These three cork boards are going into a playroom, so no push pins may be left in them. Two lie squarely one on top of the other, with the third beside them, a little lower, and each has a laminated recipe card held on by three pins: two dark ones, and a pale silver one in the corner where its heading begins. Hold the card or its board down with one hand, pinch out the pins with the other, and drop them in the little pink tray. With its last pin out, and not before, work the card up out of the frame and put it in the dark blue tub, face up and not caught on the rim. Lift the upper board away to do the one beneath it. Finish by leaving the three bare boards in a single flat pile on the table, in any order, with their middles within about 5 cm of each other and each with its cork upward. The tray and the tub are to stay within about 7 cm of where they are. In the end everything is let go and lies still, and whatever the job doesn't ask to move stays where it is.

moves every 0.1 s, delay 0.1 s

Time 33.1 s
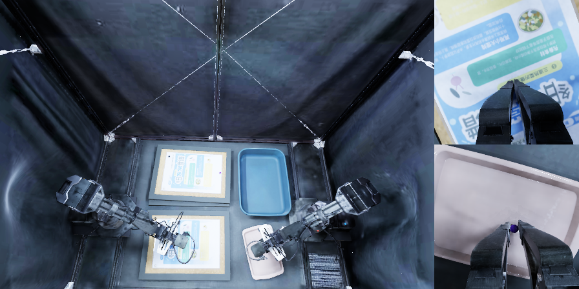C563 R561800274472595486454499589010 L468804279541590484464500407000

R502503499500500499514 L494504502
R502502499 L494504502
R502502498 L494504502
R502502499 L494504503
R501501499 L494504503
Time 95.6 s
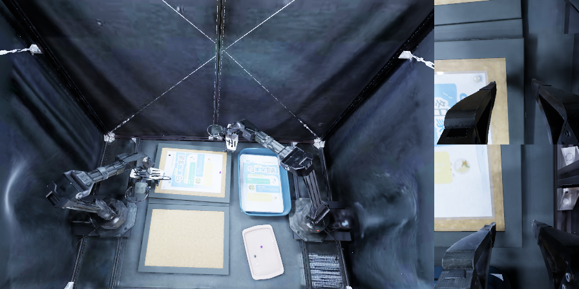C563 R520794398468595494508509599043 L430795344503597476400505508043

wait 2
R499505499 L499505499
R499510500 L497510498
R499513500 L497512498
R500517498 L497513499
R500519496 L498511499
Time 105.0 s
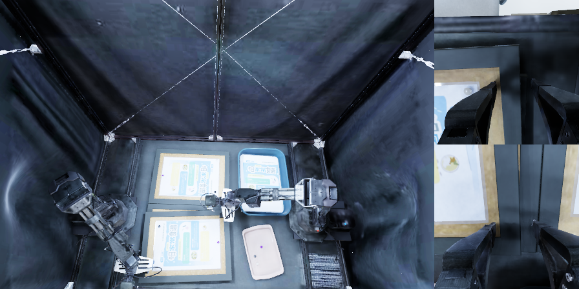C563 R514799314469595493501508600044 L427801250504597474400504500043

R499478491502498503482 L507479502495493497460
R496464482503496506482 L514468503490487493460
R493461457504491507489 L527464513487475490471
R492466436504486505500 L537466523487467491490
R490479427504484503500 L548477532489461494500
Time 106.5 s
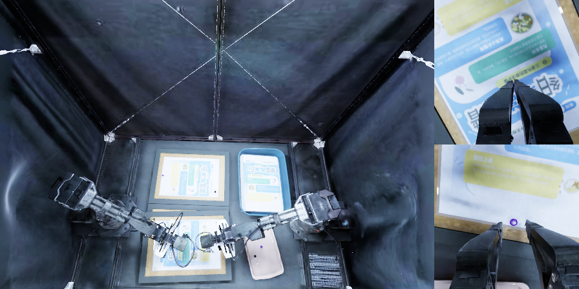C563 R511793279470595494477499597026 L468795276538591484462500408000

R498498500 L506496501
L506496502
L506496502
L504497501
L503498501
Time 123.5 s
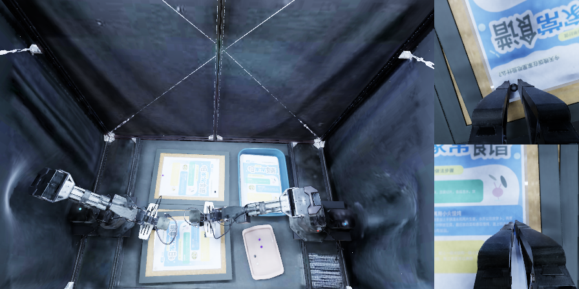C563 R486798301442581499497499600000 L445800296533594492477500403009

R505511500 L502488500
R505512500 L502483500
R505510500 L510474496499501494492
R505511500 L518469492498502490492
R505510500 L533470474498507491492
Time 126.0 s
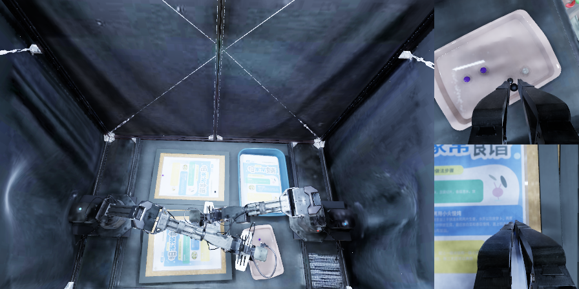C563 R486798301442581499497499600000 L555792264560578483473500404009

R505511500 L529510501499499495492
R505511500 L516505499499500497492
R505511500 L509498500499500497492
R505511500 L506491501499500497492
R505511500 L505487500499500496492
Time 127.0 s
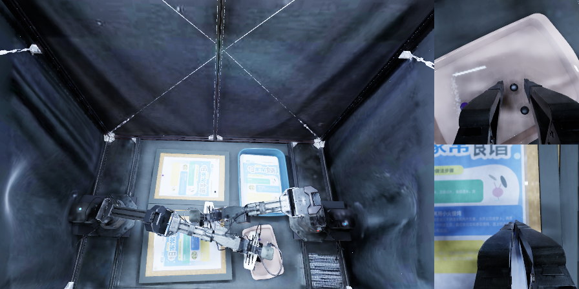C563 R486798301442581499497499600000 L563804265562577484475500403025

R505511500 L504481502499499497500
R505511500 L503482501500500497500
R505511500 L503482501499500497500
R505511500 L503483501
R505511500 L501490502
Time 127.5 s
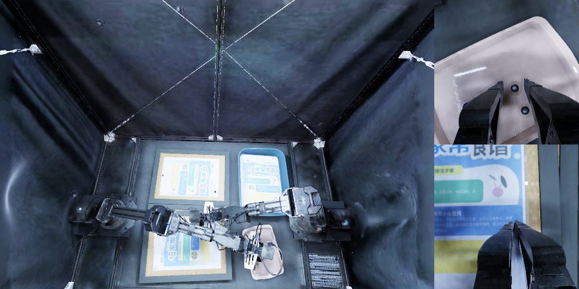C563 R486798301442581499497499600000 L564801265563576484475500403025

R505511500 L500497500
R505511500
R505511500
R505511500
R505512500
R505511500
R505511500
R505511500
R505511500
R505511500
R505510500
R505511500
R504511500
R505511500
R505512500
R505511500
R505511500
R505510500
R505511500
R505511500
R505511500
R505510500
R505511500
R505511500
R505511500
R505511500
R505511500
R505510500
R505511500
R505511500
R505510500
R505511500
R505511500
R505511500 L500495500
R505511500 L500493500
R505511500 L493478500
R505511500 L485463498
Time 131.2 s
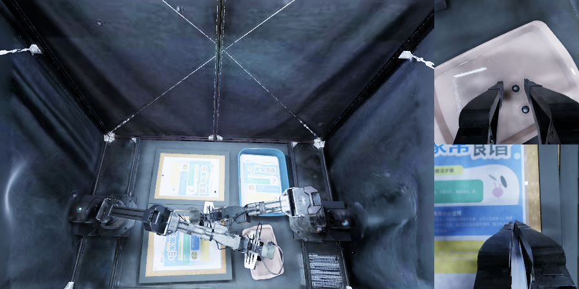C563 R486798301442581499497499600000 L564799265563576484475500403025

R505511500 L461460495501502503500
R505511500 L441465491502504506500
R505510500 L425479487502505509500
R505511501 L418493486503506511500
R505511501 L416502487503507511500
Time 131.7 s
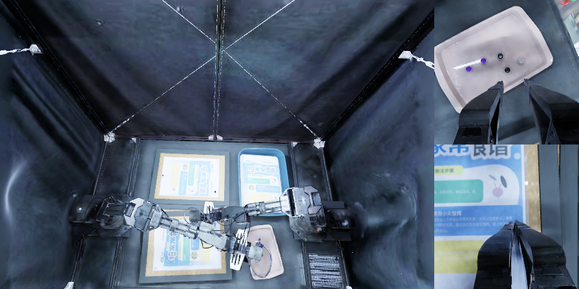C563 R486798301442581499497499600000 L543785264557580483471500404025

R505511501 L415505488503507511500
R505511500 L415506489503507509500
R505511500 L415506489503508508500
R505511500 L415508490503509508500
R505510500 L415509490503509508500
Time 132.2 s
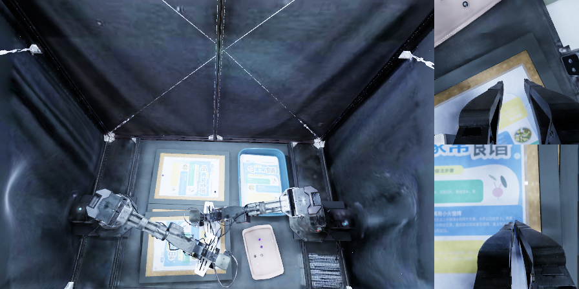C563 R486798301442581499497499600000 L507784258545587480460500408025

R505510500 L415509491503511507500
R505511500 L415510491503512506500
R504511500 L415511491503514505500
R505511500 L414512492503515504500
R505511500 L421518493504515504500
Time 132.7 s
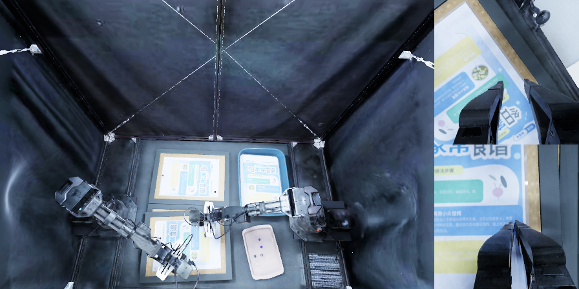C563 R486798301442581499497499600000 L471783254536590475444500417025

R505511499 L427523494505515505500
R505511500 L443532497507513508500
R505511500 L457537500508510509500
R505511500 L476530504507505507500
R505511500 L487523505505502505500
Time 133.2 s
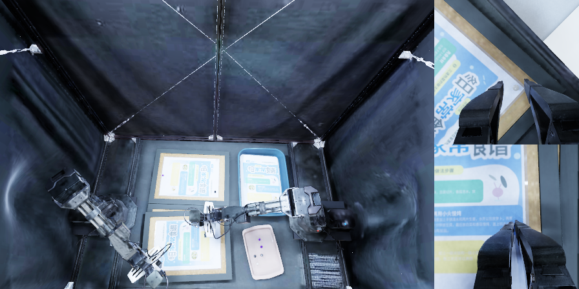C563 R486798301442581499497499600000 L447788250527592472429500430025

R505510500 L492518505504501504500
R505511500 L494517506504500504500
R505511500 L494516505504500504500
R505511500 L495515505504500504500
R505511500 L496512504503500503500
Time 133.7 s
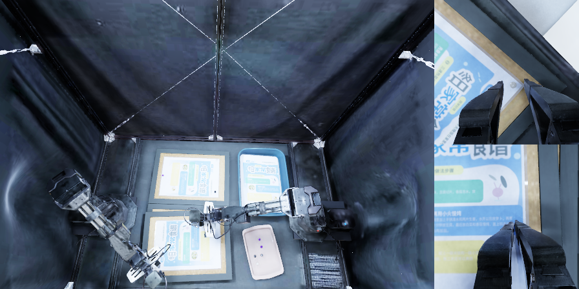C563 R486798301442581499497499600000 L445791250525593474428500430025

R505511500 L496508502502500502500
R505511500 L498504501
R505511500
R505511500
R505511500
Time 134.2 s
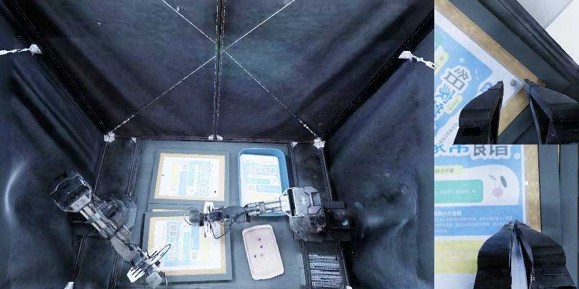C563 R486798301442581499497499600000 L444794251523594476428500431025

R505511500
R505511500
R505511500 L499505501
R505511500 L497510502
R505511500 L497513502
R505511500 L498514501
R505511500 L499511501
R505511500 L500508500
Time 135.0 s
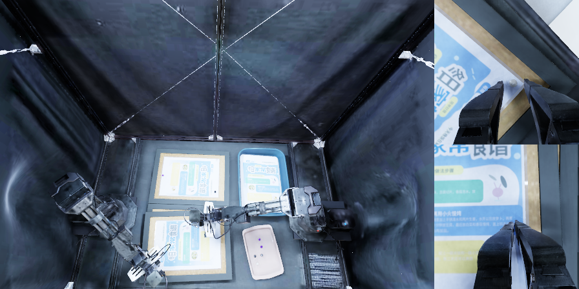C563 R486798301442581499497499600000 L444798252523594476428500430025

R505511500 L499506501
R505510500 L498505502
R505511500 L497506503
R504511500 L497506503
R505511500 L497506504
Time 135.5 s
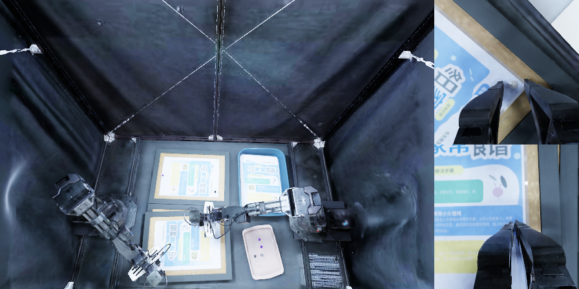C563 R486798301442581499497499600000 L443800252524594475428500431025

R505511500 L497506503
R505511500 L498506503
R505512500 L497505503
R505511500 L497506503502500501495
R505511500 L497506503502500501495
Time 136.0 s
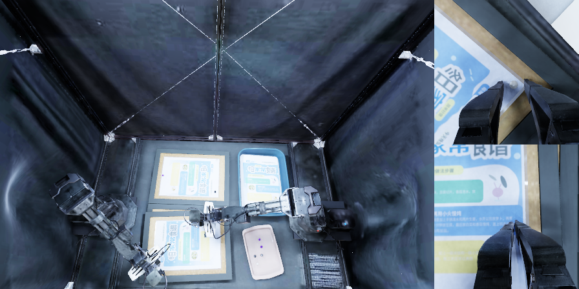C563 R486798301442581499497499600000 L443800252525594475428500431024

R505511500 L497506503502500502491
R505511500 L496505502501500502493
R505511500 L496505501501500502491
R505511500 L495506500501500502494
R505512500 L495506501501500502492
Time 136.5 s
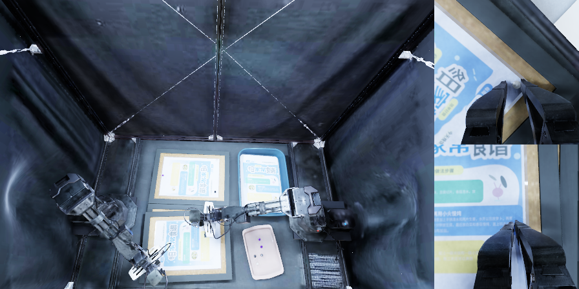C563 R486798301442581499497499600000 L444800252525594475428501430016

R505511500 L495506501501500502493
R505512500 L495506501501500502492
R506511500 L496506502501500502495
R505511500 L497506503501500502491
R505511500 L497506503501500502491
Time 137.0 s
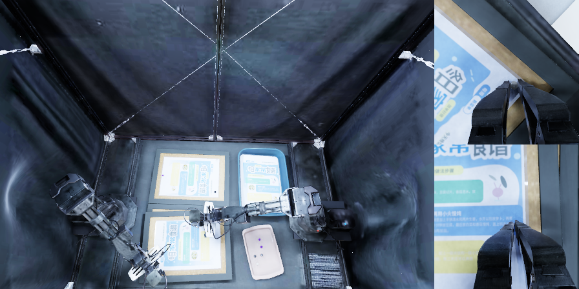C563 R486798301442581499497499600000 L444800252525593475428500431009

R505510500 L496507503502500502492
R505511500 L496507503
R505511500 L496507504
R505511500 L496507504
R506511500 L496506503
R505511500 L496506503
R505511500 L497506503
R505511500 L497506503
R505511500 L496506503
R505511500 L497506503
R506512500500499497500 L496506503
R505511500 L496506503
R505511501 L497506503
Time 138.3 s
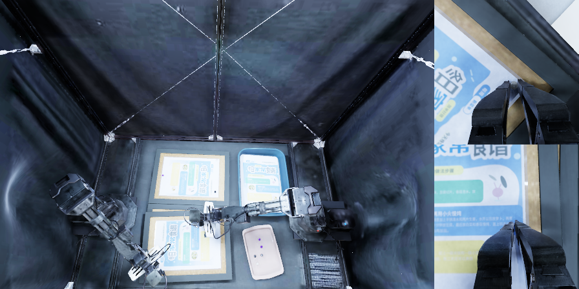C563 R486798301442581499497499600000 L444800252525593474428500431009

R505511501 L497506503
R505511501 L497506503
R505510500 L498503502
R504510500 L501500500
R505510500 L501497499
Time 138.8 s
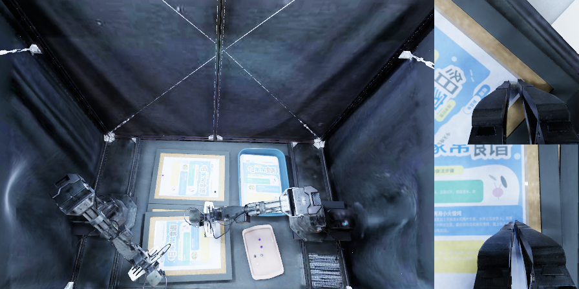C563 R486798301442581499497499600000 L444800252524594475428500431009

R505511500 L501494499
R504510500 L502488499
R505510500 L502482498
R505511499500500497500 L514471498495497496492
R505511499500500497500 L525463498492494492492
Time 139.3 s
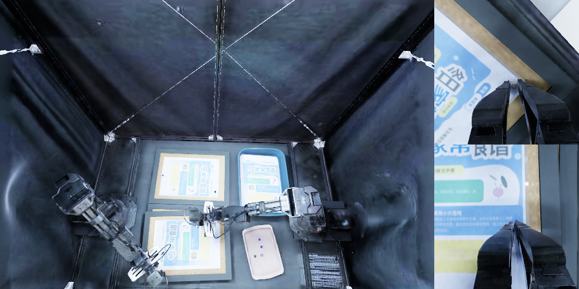C563 R486798301441581499497499600000 L443798252522595477428500430009

R506511499501499497500 L552464499492489491492
R505510499501499497500 L572469502493485492492
R505510499500499497500 L585481506496483495492
R506511500500500497500 L587490506497484496492
R505510500 L589493505497486495492
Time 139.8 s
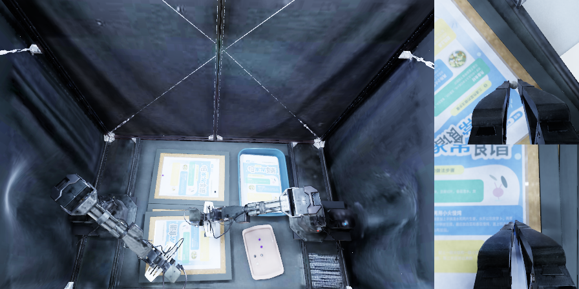C563 R486798301441581499497499600000 L467787252535590475442500419009

R505510499501499497500 L589494505497487495492
R506511500501499497500 L589494506497489494492
R506511499500499497500 L589492506497490493492
R506511500500500497500 L589491506496491491492
R505510499 L589490507496491490492
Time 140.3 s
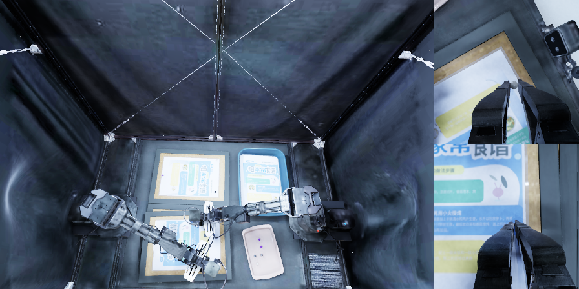C563 R486798301441581499497499600000 L504788254544588479457500410009

R506511499501499497500 L589489507496492488492
R506511499500499497500 L590487507495493487492
R505510499500499497500 L589487508495493486492
R506511499500500497500 L589485509495494485492
R506511500501500497500 L578493509496495487492
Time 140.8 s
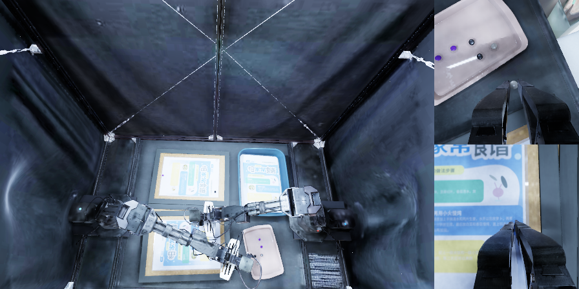C563 R486798301441581499497499600000 L541790255557579479466500406009

R505510500501500497500 L569500509496496488492
R505510500500499497500 L550507506497497491492
R505509500 L537509506498498493492
R505509499 L523502505499498495492
R505509500 L514496503499499495492
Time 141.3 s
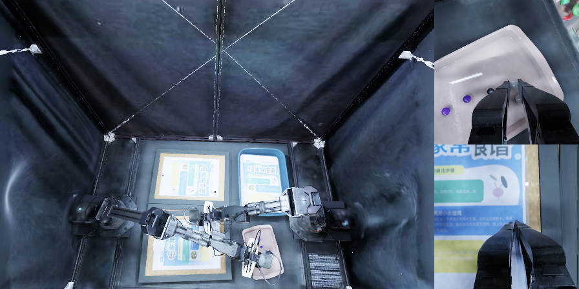C563 R486798301441581499497499600000 L562800256565573480471500404009

R505509500 L510489503499499495492
R505510500501500497500 L509486504499499495492
R505510500501500497500 L508483505499499496518
R505511499500500497500 L507481503499499496518
R506511499500499497500 L506481504499499497514
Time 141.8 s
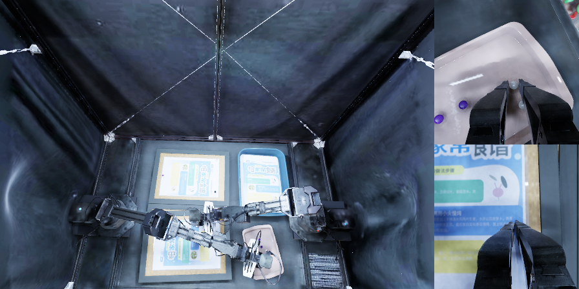C563 R486798301441581499497499600000 L564804256566573480471500404017

R505509499 L506480504499500497500
R505509499 L506481503499500497500
R506511499500499497500 L507481504499499497500
R505509500 L505482503499499497500
R505510500501500497500 L504485501
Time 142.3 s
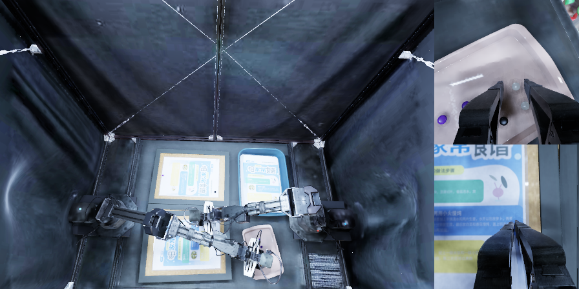C563 R486798301441581499497499600000 L564803257566572480471500404025

R505510500501500497500 L503488500
R505509499 L502490500
R505509499 L501493500
R505510500500499497500 L501495500
R505510500500499497500
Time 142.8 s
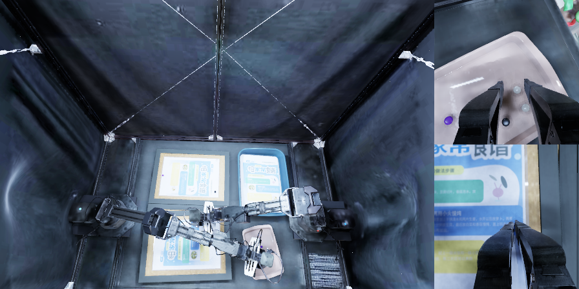C563 R486798301441581499497499600000 L565800257568571480471500404025

R505509499
R505510500
R505510500
R505509500 L499502500
R505509500 L499502500
R505509499
R505509500 L499502500
R505510500
R505509499
R506511500500500497500
R505510500
R505510500
R505509500
R506510499500499497500
R505510499500499497500
R503501500500500497500 L500496500
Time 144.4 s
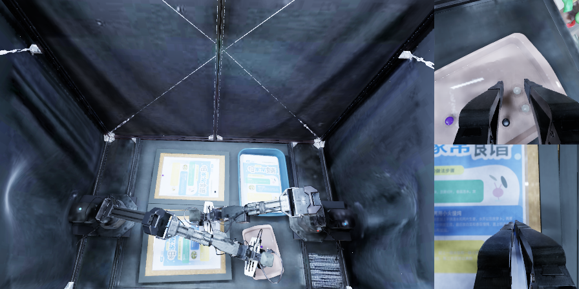C563 R486798301441581499497499600000 L565799257568570480472500404025

R501492501501500497500 L500491501
R505479506501500492500 L492478500499498501539
R508467511500502489500 L485466500498496501539
R514464523500505480500 L463463498498493506526
R516464532500507474500 L444467497499492510507
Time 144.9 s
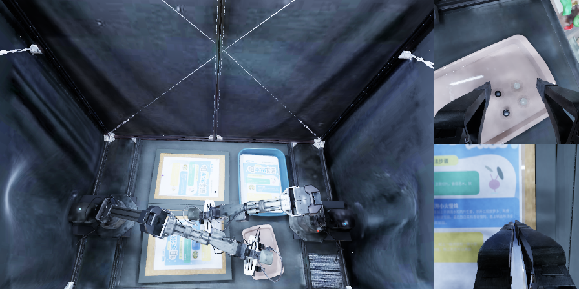C563 R490796304455589500498499600000 L562792259567572482476497403060

R516482532500507472500 L428481492501493513500
R515503527499506473500 L422493491502495513500
R507504515499504484500 L419502493503495513500
R500498505500502494500 L418505495503495513500
R495491500 L419506496504495512500
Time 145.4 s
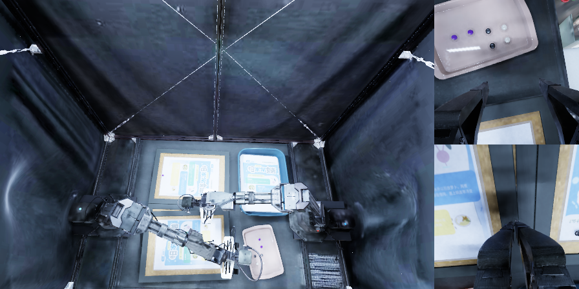C563 R497794315491600502506499600000 L531784259555583489490493401063

R494491498 L419506496505496510500
R494491497 L420508497505497509500
R494491497 L421508498506498508500
R495493498 L429518499507499508500
R497494499 L438525499508499508500
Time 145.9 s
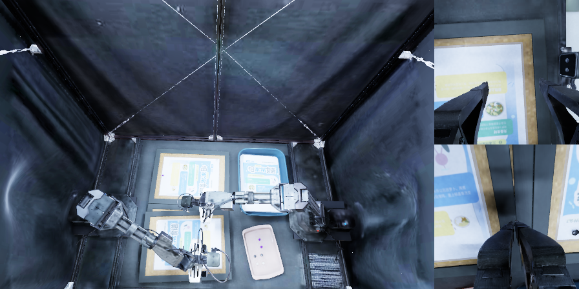C563 R497793315491600502507498600000 L497784258545589497499497400063

R498496498 L454533500508499508500
R499496498 L465538501509499509500
R499497498 L480529501507499507500
R500498499 L489523502505500505500
R500498499 L494518502504501504500
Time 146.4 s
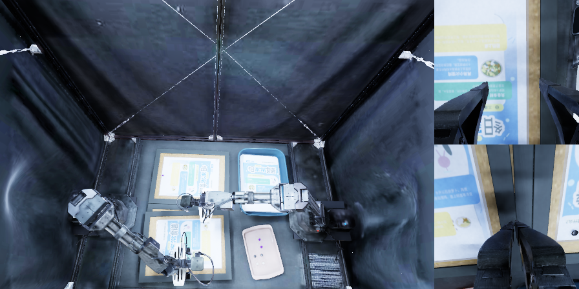C563 R496793315490599502507499600000 L482791257539592503503503400063

R500498499 L495517502504501504500
R500498500 L495517501504501504500
R500498501 L495516501504501503500
R500498500 L496511500503501502500
L497506500
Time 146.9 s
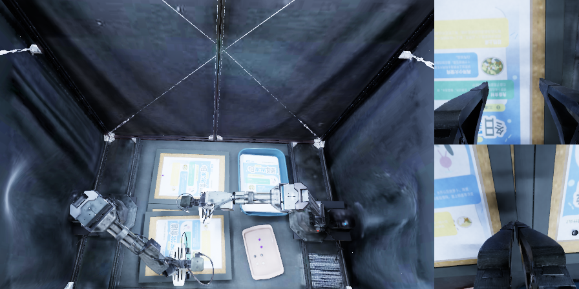C563 R496792315490599502507499600000 L481794258537593506502505400063

L498505501
L499502500
hold
hold
hold
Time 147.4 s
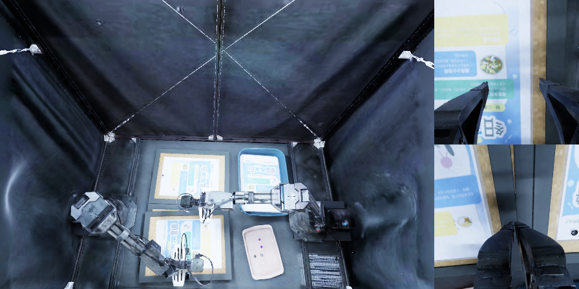C563 R496792315489599502507499600000 L481796258536593507502507400063

hold
R501506500 L503506503
R500510500 L506513504
R500513500 L505514505
R502517500 L504511505
R503518500 L503509504
R503518499 L503508504
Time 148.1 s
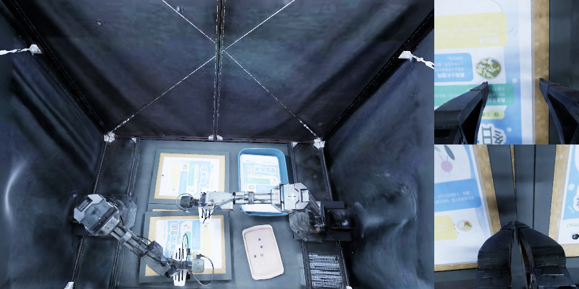C563 R495793315487599502507499600000 L482800258536593507501507400063

R504517500 L503505504
R506518500499500497500 L501504504
R507518500499500497500 L501504505
R508518500500500497500 L500504506
R507517501 L500504505
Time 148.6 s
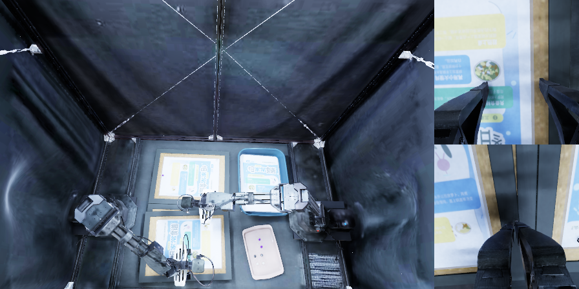C563 R496796314487599502507499600000 L482800257537593506500506400063

R507516501 L501504505
R506513501 L500505505
R505512500 L500504506
R504510501 L500504505
R504511500 L500504505
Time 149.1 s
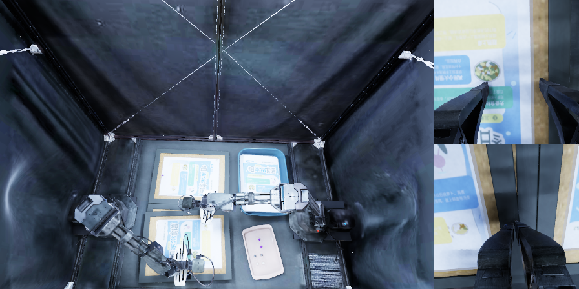C563 R496797315487599502507499600000 L482800257537593506500506400063

R505511500 L500504505
R505512501500500497500 L500504505
R504511500 L500504505
R504511501 L500504505
R504510500 L500504505
R505511501500500497500 L500504506
R504510500 L500505506
R504510500 L500504505
R504510500 L500504505
R504510500 L500504505
R504510500 L500504505
R504510500 L500504505
R504510501 L500504505
R505510501 L500503509
R505511500 L500503513
R505512500 L500503517
R505512501 L500502520
R505512499 L500502523
R506512498 L500502522
R505512498500500497500 L500502521
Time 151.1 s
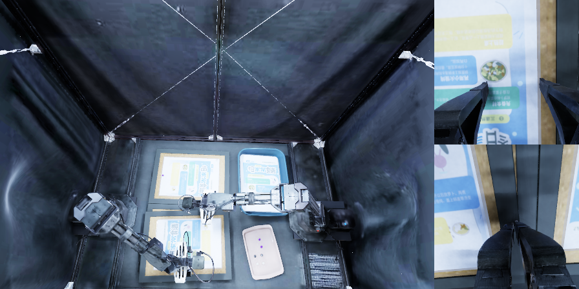C563 R496797315486599502507499600000 L482801260538593505500505400064

R505512497499500497500 L500502519
R505512496499500497500 L499502516
R506512496500500497500 L500501514
R506512495500500497500 L499500514
R506512496500500497500 L500500512
